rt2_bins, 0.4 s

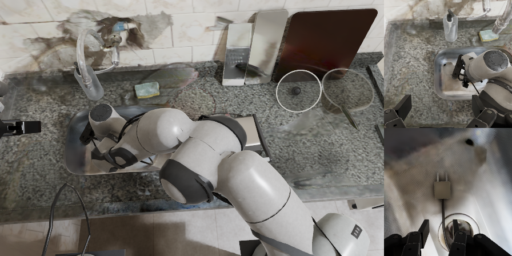R 475 261 -73, 5 15 -99, 93 -36 -1, 38. L 351 356 403, 47 2 -88, -2 -100 -3, 88. Camera 40 -44 973, 44 -3 -90, -7 -100 0

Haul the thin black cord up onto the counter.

0 128 132 103 128 128 131 169 128 128 128 128 128 128 0
